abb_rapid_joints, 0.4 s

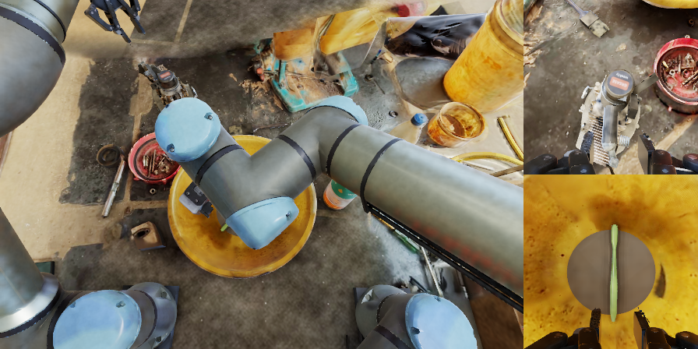R joints 131 -92 117 -116 -99 81, 273 68 180, 12 -10 -99, 63 77 0, 32. L joints 91 -53 53 -77 -107 -52, 687 364 249, -21 -29 -93, -82 57 1, 43. Camera 68 14 747, 39 0 -92, 1 -100 0
T_ROB_R: MoveAbsJ [131.3,-91.7,116.6,-116.1,-99.3,81.4], vmax, fine, tool0;
T_ROB_R: g_MoveTo 32.0;
T_ROB_L: MoveAbsJ [90.9,-52.9,52.7,-77.4,-106.7,-51.9], vmax, fine, tool0;
T_ROB_L: g_MoveTo 42.5;

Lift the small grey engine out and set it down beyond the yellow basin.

T_ROB_R: MoveAbsJ [131.3,-92.1,115.9,-115.1,-99.3,81.4], vmax, fine, tool0;
T_ROB_L: MoveAbsJ [90.9,-52.8,51.5,-76.4,-106.7,-51.8], vmax, fine, tool0;
T_ROB_L: g_MoveTo 41.8;
